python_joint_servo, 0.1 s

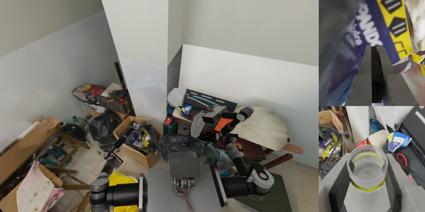R joints 161 -85 -83 -114 42 139 0, 475 -242 679, 62 42 -66, 56 -83 0, 24. L joints -124 -80 137 -64 -30 76 0, 635 308 118, 13 -6 -99, -58 -81 -2, 0. Camera -88 80 1476, 63 -1 -77, -6 -100 -3
right.servo_j([2.812, -1.482, -1.457, -1.994, 0.726, 2.422, 0.003])
right.gripper.move(0.024)
left.servo_j([-2.172, -1.388, 2.398, -1.115, -0.527, 1.321, 0.008])
left.gripper.move(0.000)

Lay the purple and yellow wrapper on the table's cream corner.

right.gripper.move(0.018)
left.servo_j([-2.177, -1.389, 2.400, -1.107, -0.525, 1.323, 0.010])
